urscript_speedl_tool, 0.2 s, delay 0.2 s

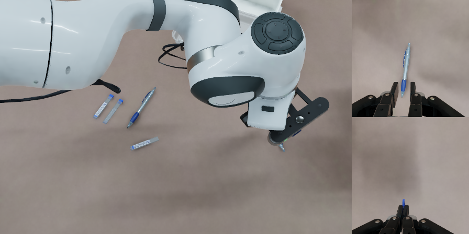R 540 719 443, -1 100 1, -4 -1 100, 3. L 218 723 347, 22 97 10, -82 24 -52, 23. Camera 799, 1 90 43, 100 -1 0

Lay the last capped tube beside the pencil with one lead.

speedl(in_tool([-0.001, -0.002, 0.000, -0.02, 0.00, 0.00]), a=5) # right
rq_move(255) # right
speedl(in_tool([-0.046, 0.082, -0.012, -0.05, -0.06, -0.46]), a=5) # left
rq_move(188) # left
